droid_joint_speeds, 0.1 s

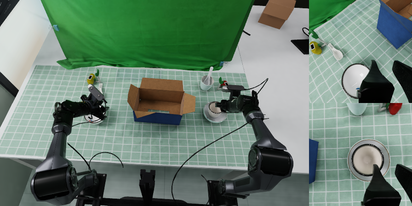R joints -5 90 -62 3 41 -8, 376 -320 128, 43 1 -90, 1 -100 -1, 34. L joints 15 71 -48 -42 48 80, 313 270 174, 56 -33 -76, -64 -76 -14, 34. Camera -121 29 938, 52 1 -85, 6 -100 3

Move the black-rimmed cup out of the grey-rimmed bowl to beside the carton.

[0.00, 0.00, 0.00, 0.00, 0.00, 0.00, 0.65, 0.61, 0.64, -0.25, 0.19, 0.06, -0.43, 0.65]
